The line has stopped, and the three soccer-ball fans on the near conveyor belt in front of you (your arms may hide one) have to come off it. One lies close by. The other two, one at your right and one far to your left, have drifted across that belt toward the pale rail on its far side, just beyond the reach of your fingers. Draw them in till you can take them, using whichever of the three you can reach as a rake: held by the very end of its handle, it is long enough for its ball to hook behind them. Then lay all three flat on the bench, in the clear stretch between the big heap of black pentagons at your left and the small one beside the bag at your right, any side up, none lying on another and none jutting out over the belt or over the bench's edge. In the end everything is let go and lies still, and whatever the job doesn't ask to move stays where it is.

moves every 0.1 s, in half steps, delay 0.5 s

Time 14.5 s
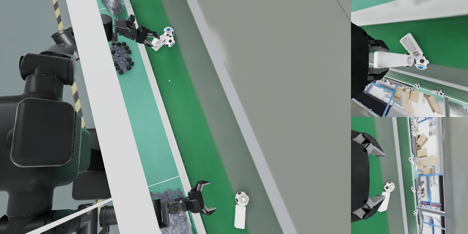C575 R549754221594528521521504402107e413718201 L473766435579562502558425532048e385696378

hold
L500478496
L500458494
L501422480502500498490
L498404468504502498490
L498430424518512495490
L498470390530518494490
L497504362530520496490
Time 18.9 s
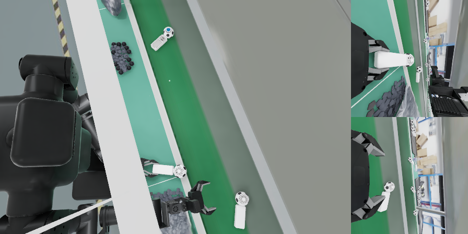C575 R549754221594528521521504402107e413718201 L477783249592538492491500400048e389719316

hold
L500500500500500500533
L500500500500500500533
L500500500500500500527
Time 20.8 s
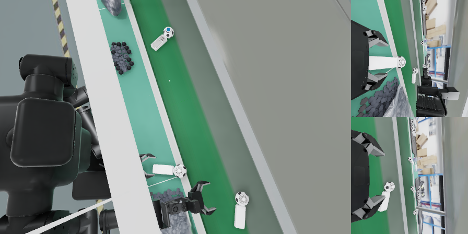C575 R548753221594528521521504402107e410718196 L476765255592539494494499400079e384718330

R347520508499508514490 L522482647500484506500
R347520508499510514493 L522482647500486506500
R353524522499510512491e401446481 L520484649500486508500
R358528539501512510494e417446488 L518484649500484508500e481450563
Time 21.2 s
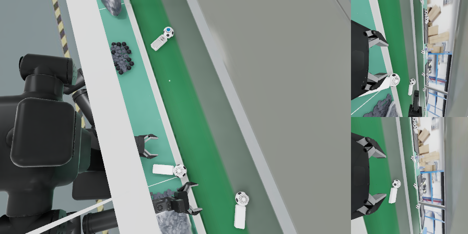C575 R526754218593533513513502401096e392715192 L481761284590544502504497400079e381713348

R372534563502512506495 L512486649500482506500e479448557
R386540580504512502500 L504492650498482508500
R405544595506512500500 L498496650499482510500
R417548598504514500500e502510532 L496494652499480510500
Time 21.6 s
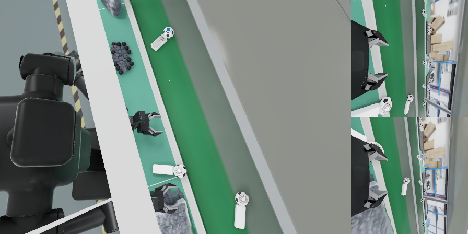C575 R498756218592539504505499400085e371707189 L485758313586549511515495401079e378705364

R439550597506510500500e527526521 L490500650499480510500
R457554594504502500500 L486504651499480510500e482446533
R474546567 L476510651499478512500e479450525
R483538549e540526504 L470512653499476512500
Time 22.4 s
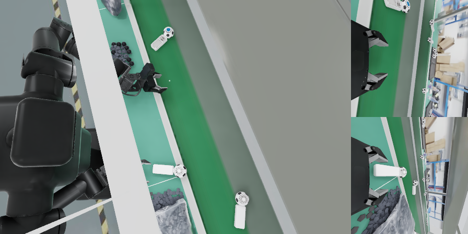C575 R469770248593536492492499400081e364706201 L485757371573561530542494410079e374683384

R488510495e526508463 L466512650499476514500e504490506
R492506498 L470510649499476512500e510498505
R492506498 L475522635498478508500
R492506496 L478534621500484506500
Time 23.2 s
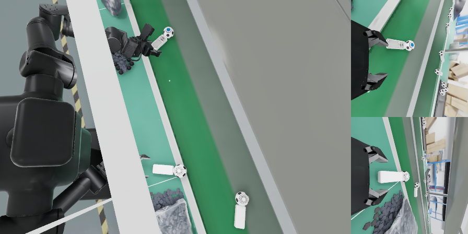C575 R469772251593537492492500400081e372710197 L472764428549574546569499428079e376675389

L501522518
L500508506
hold
hold
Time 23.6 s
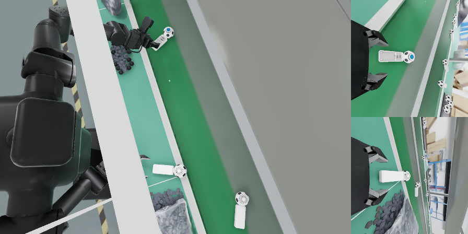C575 R468772250592537492492500400081e374711194 L469775443546575548572501430079e382679389

hold
hold
hold
hold
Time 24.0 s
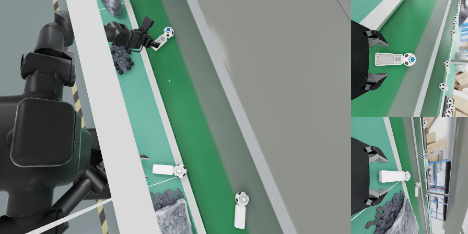C575 R468772250592538492491500400081e374711194 L469778445546574548572501431079e385682388

hold
R512520497 L507520510496500504500
R526538495 L517540519490500507500
R542548494 L531548526490500507500
R550548493 L539548528490498507500
R546532494e554520509 L537540522494498504500
R542518496e548514499 L537524518
R526504503500498498460 L522512507500498498460
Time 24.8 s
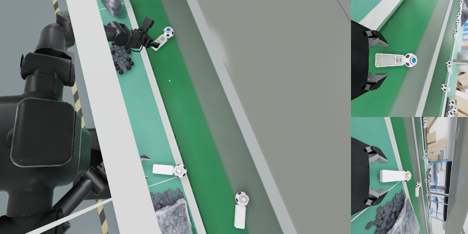C575 R470776250592538492492499400081e377712195 L469783447543578545572500430079e390684387

R510500503502500498460 L512502501498498498460
R500500504502500500460 L506498498500500498460
R500500504500500500476 L500500500500500500476
R500500504500498500479 L500500500500500500480
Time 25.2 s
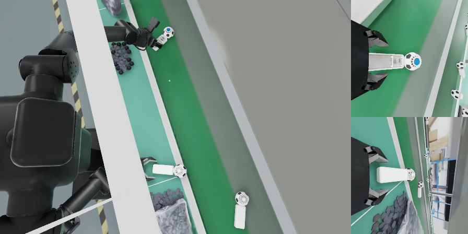C575 R478784248592538491491500400081e384715198 L474792452540581542572501430079e402690384

R500500504500498500480 L500500500500500500480
R500500502500500500480 L500500500500500500479
hold
hold
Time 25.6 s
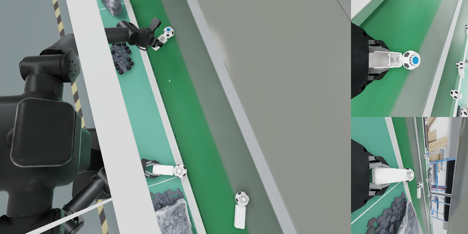C575 R480784248592537491491500400048e387716198 L475792452541581542572500431048e406691383

hold
hold
R502478498 L498478498
R506456494 L498456494
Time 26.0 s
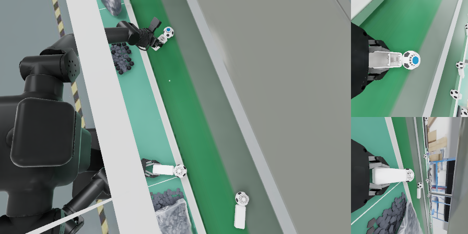C575 R480784249592537492491500400048e386716196 L475792452541581542572500431048e404690384

R529426480494496502490 L492420492
R546410464486492503490 L487400483
R585422436470484504490 L471410448504510500490
R610450420453478510490 L454432415506516498490
R633458409445476509490 L434468382506520500490
R637456413448474507490 L429482370506522500490
R637458411448474507490 L427492366502520500490
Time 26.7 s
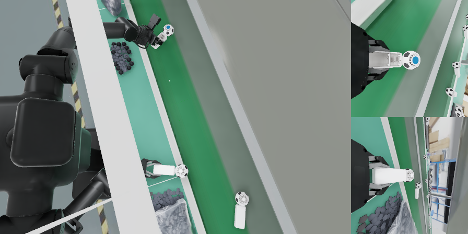C575 R484772246592540492494494400048e388714189 L475778449541581542573498432048e394683388

R637458411445474509490 L431492372502518498490e406490459
R637458411445474509490 L435494372502518498490e414494455
R635458413446474507490 L437496372500516500490
R633460411443474509490 L439500373498516502490
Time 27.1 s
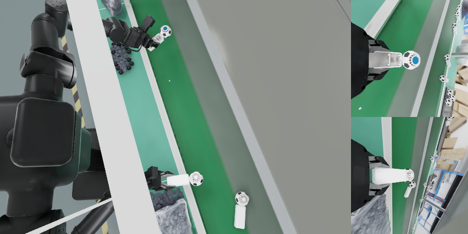C575 R505767230588547493515460410048e403710175 L468767429549577540564500423048e376671390

R633460413443474509490 L435506370496518504490
R635458411443474509490 L433512372496518506490
R633460409443474511490 L435512372496516506490e458492466
R633460409443474509490 L437514370496516506490e462498464
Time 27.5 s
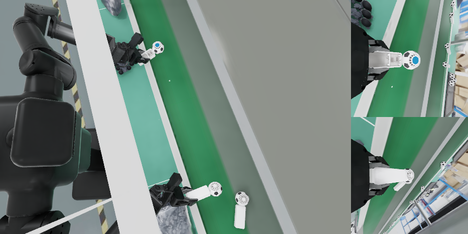C575 R530762212585552491535432436048e425702167 L456766403555576535553501415048e360668384

R633460409443474509490 L437514370494516506490
R606468431456478508490 L444526385494514506490
R581472448466484506490 L449536397496512506490
R541486474482492503490 L473552438498506502490
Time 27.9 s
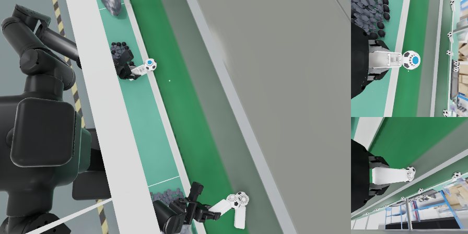C575 R555758195581557486553419475048e446689166 L444767378557578527542501409048e352666378

R514492493 L491564474
R502498504 L504554496
R502498504 L506540498
R502498504 L508518502
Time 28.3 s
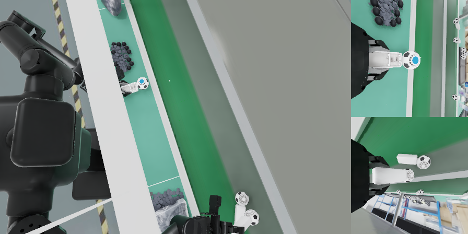C575 R575753180580557481559420511048e458681170 L432773355556581519531500405048e347668373

L506504502
L504498500
L504498500
L504498500
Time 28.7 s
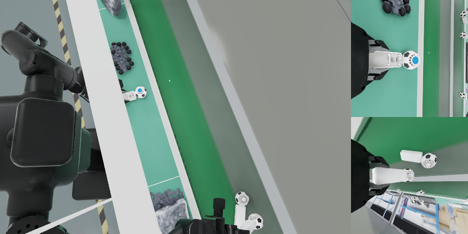C575 R577752179580556479559420513048e461679172 L430783352556581518531500405048e347675368

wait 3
R504514500 L502500500500500500533
R508530500 L500500500500500500533
R510556499502502500490 L496482500500500502527
R512574497 L492466498500500502509
R494572502502506502490 L486438499
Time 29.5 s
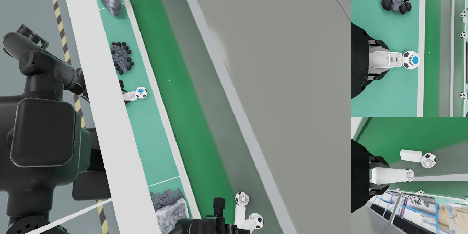C575 R577752179580556480559420513048e461680174 L431784352556581518531500405048e347676368

R478564507500508502490 L480420499
R456538528500520502490 L490406505
R439516547500532502490 L497402512
R434506571504532502490 L503420516
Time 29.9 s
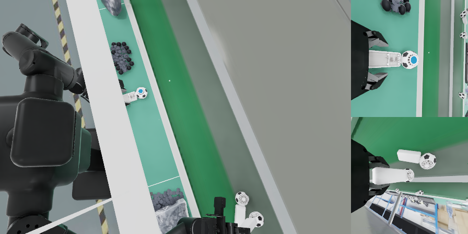C575 R580761180581555481558420513048e462683180 L431781351556581518531499405079e346673369

R432508569504532504490 L501442514
R428508564504534504490 L497472510
R429506562504536504490 L496492504e494488496
R425508558504536504490 L496502500e494498494
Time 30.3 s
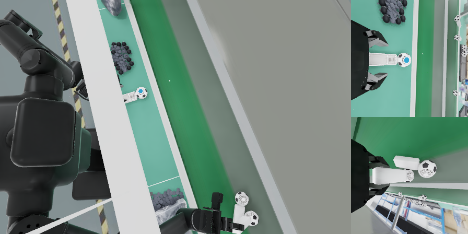C575 R573767184578555468559420506048e463689190 L431763352556581518532499405079e345660374

R423506554504536506490
R416508542504536506490
R412508535506536504490
R425512522506528506490
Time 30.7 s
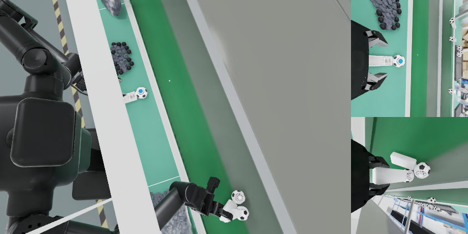C575 R560767195567556451560420490048e461693198 L431755354556581518531500405079e346652376

R423520514506526508490e440544569
R440524507504518508490e462528544
R462526506504508506490
R478526503506504506490
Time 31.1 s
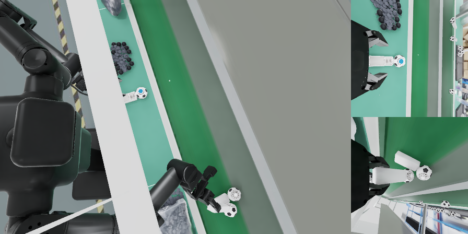C575 R547765204554557437556421476048e458697212 L431755354556581518531500405079e345652376

R480524503506502508490
R480524503504502508490
R482524503504502506490
R482524503504502506490
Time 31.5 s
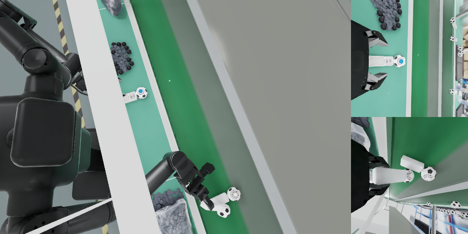C575 R540764205548556433553420471048e452703220 L431755354556581518531500405079e345652376

R482524503506502508490
R482524503506502508490
R482524503506502506490
R482524503504502506490
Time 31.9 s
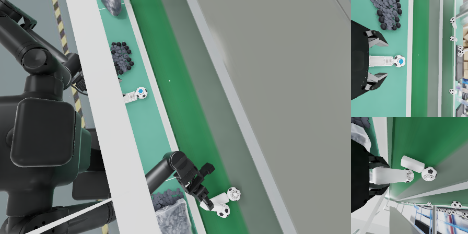C575 R540764205547556432553420471048e452703220 L431755354556581518531500405079e345652376

R482524503504502506490
R482524503504502508490
R482524503506502508490
R482524503506502508490
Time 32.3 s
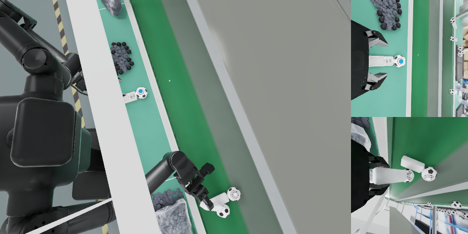C575 R540764205547557432553421470048e452703220 L431755354556581518531500405079e345652376

R482524503506502506490
R482524505506502506490
R480504507504502506490
R478482509504502508490
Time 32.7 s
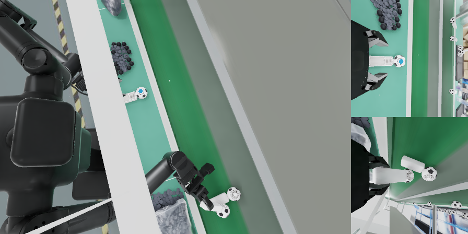C575 R540764205547556432553420471048e452703220 L431755354556581518531500405079e345652376

R463460524512498505490
R456438534518496499490
R425470554534490498490
R402504575548484497490
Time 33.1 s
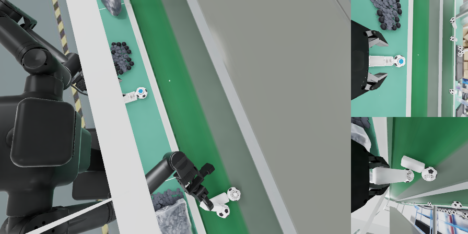C575 R539763205546558433554421470048e450704219 L431755354556581518531500405079e345652376

R389528582554480497490
R392532580554480497490e361544469
R394530580554480497490e347536484
R387534582556484499490
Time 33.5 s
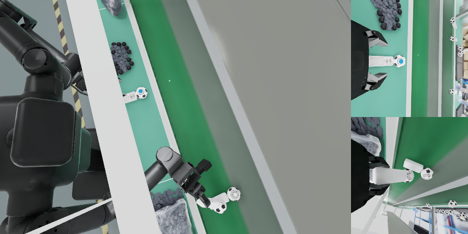C575 R531753213549566443555426461048e441710215 L431755354556581518531500405079e345652376

R387530582554484499490
R388530580554482499490
R388530576554482499490
R386532572552484499490e368460457
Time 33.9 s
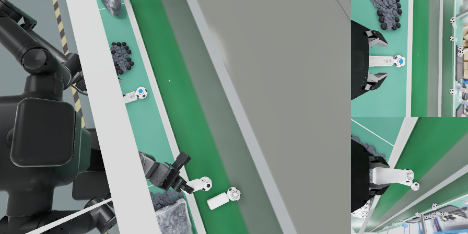C575 R512758231558579480560442445048e417717207 L431755354556581518531500405079e345652376

R386532572552484501490e395454442
R390530568550482499490
R392530570550482499490
R388538570548482501490e467468448
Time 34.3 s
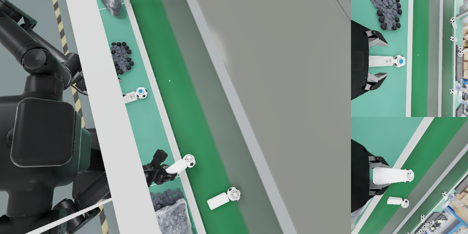C575 R492762250561576520567463436048e388716203 L431755354556581518531500405079e345652376

R396542567546482498490e499486452
R402546565542480498490
R436558543526488501490
R467570522512494503490
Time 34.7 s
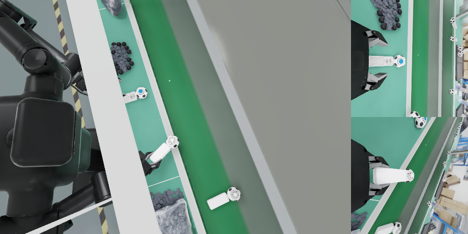C575 R472765268559559556575486435048e371709196 L431755354556581518531500405079e345652376

R489554509e540520500
R496542504e536516494
R498520500
R498508500
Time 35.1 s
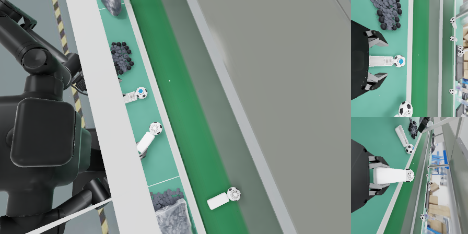C575 R454773280552539576582503442048e370708191 L431755354556581518531500405079e345652376

hold
hold
hold
hold
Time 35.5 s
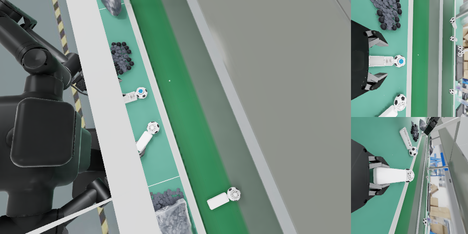C575 R453782282552537577582504443048e375711191 L431755354556581518531500405079e345652376

R498508498498500496490
R500514498494500492490
R500512500494500496533
R500502504500500500533
R500500502500500500528e506502494
R500502502500500500510e506502494
hold
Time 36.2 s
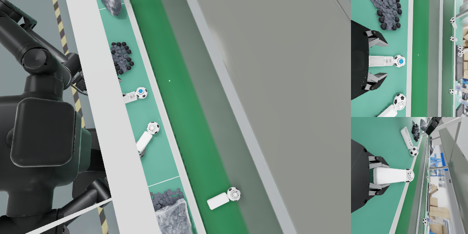C575 R453783281553537576582501443048e376711192 L431755354556581518531500405079e345652376

hold
hold
hold
R496480496
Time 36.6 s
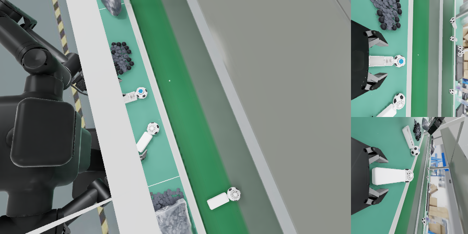C575 R453783282553537576582500443080e377711191 L431755354556581518531500405079e345652376

R492458492
R493422480
R494402470
R533418444496508506500
R570448422491516510500
R603468407489520509500
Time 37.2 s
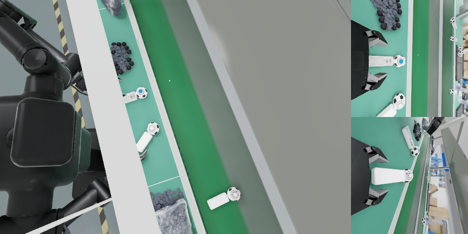C575 R453779281553537576582500443080e375709189 L431755354556581518531500405079e345652376

R609482406489520511500
R617486404489520509500
R619484406487522509500
R619482406487522509500
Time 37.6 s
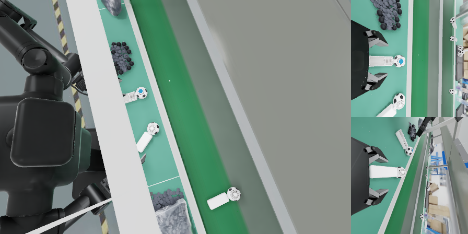C575 R459765271555542572579502438080e371704181 L431755354556581518531500405079e345652376

R621478408490520507500
R623480406489520509500
R623482406489522509500
R623480408490522507500
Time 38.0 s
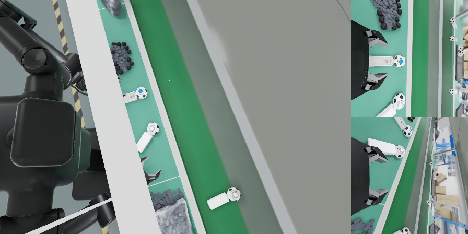C575 R480764252560554559568504427080e377706179 L431755354556581518531500405079e345652376

R621482408489522509500
R621484408489520509500
R621484410492520508500
R608508422492516506500
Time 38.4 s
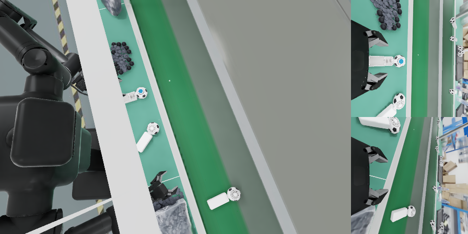C575 R502762233562564545557504418080e391711180 L431755354556581518531500405079e345652376

R596530433494512506500
R571558452496506504500
R556568465
R533564478
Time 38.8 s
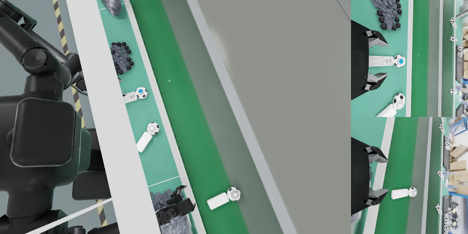C575 R524762215562572531544502410080e410713181 L431755354556581518531500405079e345652376

R525548487
R516522495
R506508500
R502498502
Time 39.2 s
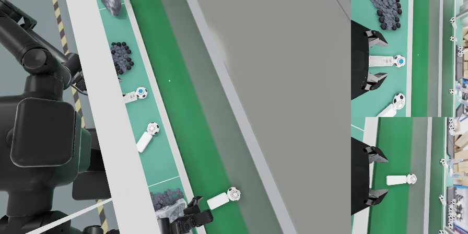C575 R540772203562574526539500408080e424711182 L431755354556581518531500405079e345652376

hold
hold
hold
hold
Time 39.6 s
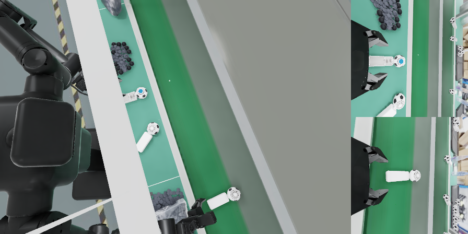C575 R543778201561575526538500408080e430710184 L431755354556581518531500405079e345652376

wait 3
R518520507498498504500
R533538512498498508500
R549548521498498508500
R557552521498498508500
R545542520
R537526516
R518514507500500500460
R506504504500500500460
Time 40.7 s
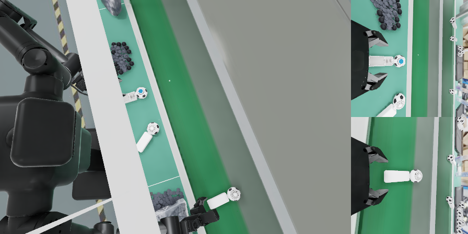C575 R548785203558577525540500408080e437708188 L431755354556581518531500405079e345652376

R502500500500500500460
R500500500500500500476
R500500502500500500480
R500500502500500500480
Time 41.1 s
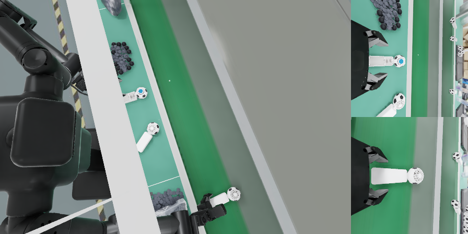C575 R554792206556579525541500409071e449703194 L431755354556581518531500405079e345652376

R502500500500502500480
hold
hold
hold
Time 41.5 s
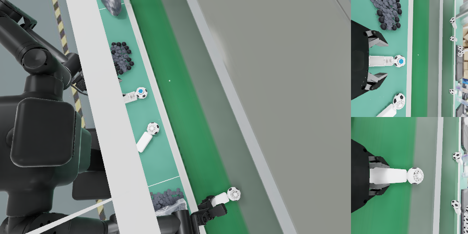C575 R554792206556579525541500409048e450703195 L431755354556581518531500405079e345652376

hold
R496478502
R494456502
R490420503
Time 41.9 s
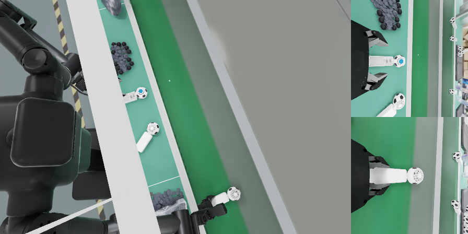C575 R554792206557579525540500408048e449704194 L431755354556581518531500405079e345652376

R482398503
R448406527
R417428546
R386464566
R378478570e398534501
R368494573e392528504
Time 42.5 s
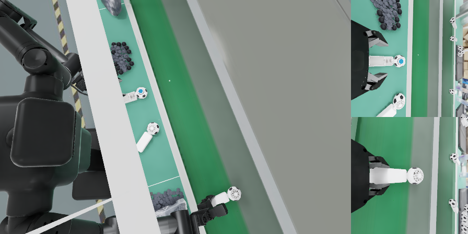C575 R552778208556579525540501408048e441707191 L431755354556581518531500405079e345652376

R366498565
R363504561
R361508557
R357514551
